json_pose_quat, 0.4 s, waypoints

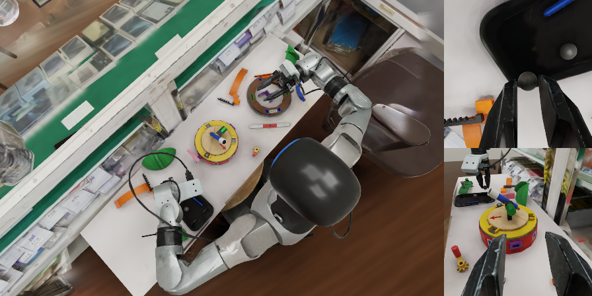R 262 -178 160, 21 96 -16, 98 -21 0, 31. L 218 230 52, 1 0 -100, -93 37 -1, 15. Camera 82 155 919, 18 -16 -97, -67 -74 0
{"right": {"position": [0.262, -0.178, 0.160], "rotation": [0.406, -0.594, -0.478, -0.503], "gripper": 0.031}, "left": {"position": [0.218, 0.230, 0.052], "rotation": [0.004, -0.562, 0.827, -0.004], "gripper": 0.015}}

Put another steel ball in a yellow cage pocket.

{"right": {"rotation": [0.407, -0.593, -0.479, -0.503]}, "left": {"position": [0.285, 0.122, 0.119], "rotation": [-0.074, -0.654, 0.745, -0.106], "gripper": 0.000}}
